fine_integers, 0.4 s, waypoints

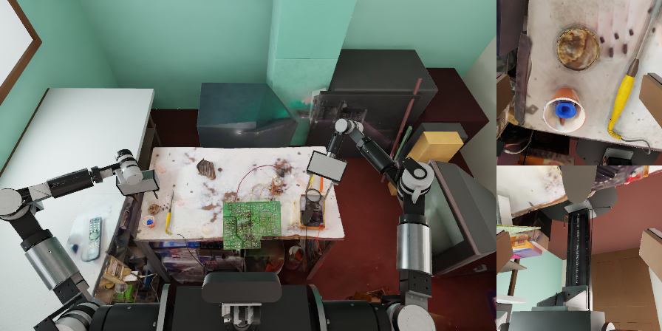R 490 -308 171, -60 27 -75, -41 -91 -1, 74. L 499 400 119, -1 0 -100, 21 -98 0, 74. Camera -83 3 1212, 56 -3 -83, -1 -100 2
49018,-30837,17121,-27446,5743,10230,7376,49914,39975,11923,-31246,-3250,123,7356

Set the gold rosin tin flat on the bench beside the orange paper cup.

done
